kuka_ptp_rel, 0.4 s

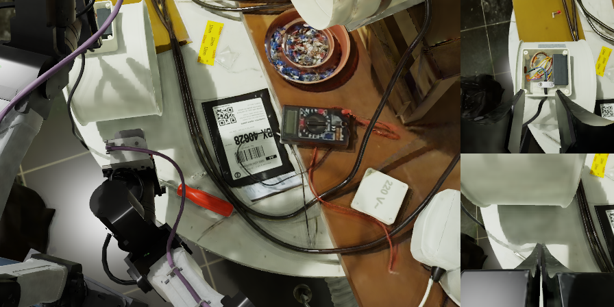R joints 67 105 53 30 32 12, 262 198 105, 79 52 -33, 55 -84 1, 0. L joints 11 80 85 -43 -19 -13, 363 327 294, 67 46 -58, 55 -83 -2, 36. Camera 75 -67 1006, 27 13 -95, 43 -90 0

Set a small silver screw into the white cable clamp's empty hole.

END
